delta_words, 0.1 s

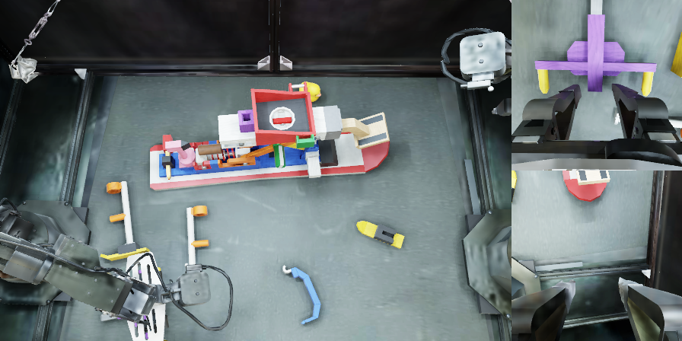R 336 564 323, -9 98 19, 5 -19 98, 39. L -212 810 40, 5 100 -1, -20 2 98, 38. Camera 849, -4 94 35, 100 4 0

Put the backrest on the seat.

R right 0 tipaway 0 close 1 L left 5 down 16 away 1 tipaway 1 tipleft 2 open 1
